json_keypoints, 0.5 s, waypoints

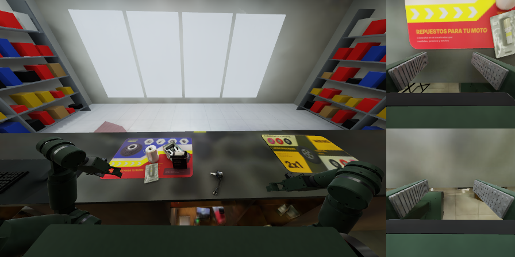R 376 -433 86, 32 2 -95, 2 -100 -1, 85. L 440 448 86, 28 3 -96, 2 -100 -2, 85. Base. Camera 106 1 661, 81 0 -59, 1 -100 1
{"right": {"points": [338.4, -434.8, 199.4, 375.5, -380.2, 86.2, 377.1, -485.4, 84.9]}, "left": {"points": [406.8, 444.9, 201.5, 441.1, 395.7, 85.0, 439.2, 500.9, 87.5]}, "base": [0.0, 0.0, 0.000]}

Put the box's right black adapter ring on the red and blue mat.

{"right": {"points": [338.3, -434.9, 199.1, 375.5, -380.3, 86.0, 377.0, -485.5, 84.7]}, "left": {"points": [407.0, 444.7, 201.4, 441.4, 395.6, 84.9, 439.4, 500.7, 87.4]}, "base": [21.0, -13.4, 0.000]}
